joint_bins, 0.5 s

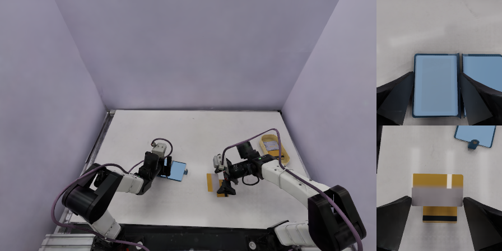R joints 20 79 46 -30 -50 -59, 226 -103 97, 0 81 -58, 100 2 2, 85. L joints -25 96 28 36 -9 -7, 356 162 20, 82 -22 -53, -24 -97 2, 78. Camera -121 20 857, 66 1 -75, 0 -100 -1

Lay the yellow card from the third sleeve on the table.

128 128 128 128 128 128 226 129 128 128 128 125 126 217
